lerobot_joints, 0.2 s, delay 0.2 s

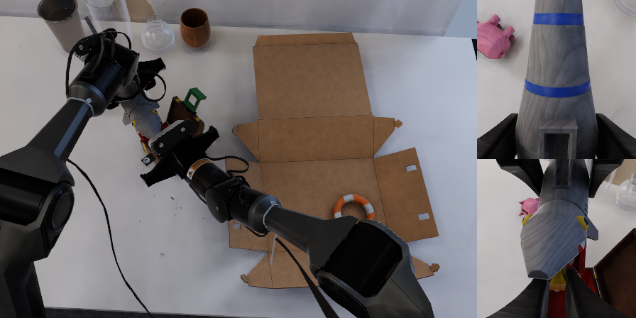R joints 45 124 -80 24 -18 -19, 394 161 116, 67 63 -39, 68 -73 -1, 11. L joints -16 118 -99 14 55 -55, 493 241 129, 38 15 -91, 55 -83 10, 54. Camera -3 3 857, 44 1 -90, 5 -100 2
{"right_j1.pos": 44.6, "right_j2.pos": 124.4, "right_j3.pos": -80.1, "right_j4.pos": 24.0, "right_j5.pos": -18.4, "right_j6.pos": -19.1, "right_grip.pos": 11, "left_j1.pos": -15.6, "left_j2.pos": 117.5, "left_j3.pos": -99.4, "left_j4.pos": 13.9, "left_j5.pos": 54.9, "left_j6.pos": -54.8, "left_grip.pos": 54}

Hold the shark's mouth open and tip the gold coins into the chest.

{"right_j1.pos": 45.1, "right_j2.pos": 124.4, "right_j3.pos": -76.5, "right_j4.pos": 20.2, "right_j5.pos": -22.6, "right_j6.pos": -15.2, "right_grip.pos": 0, "left_j1.pos": -23.0, "left_j2.pos": 110.7, "left_j3.pos": -86.3, "left_j4.pos": 38.3, "left_j5.pos": 45.2, "left_j6.pos": -77.8, "left_grip.pos": 38}
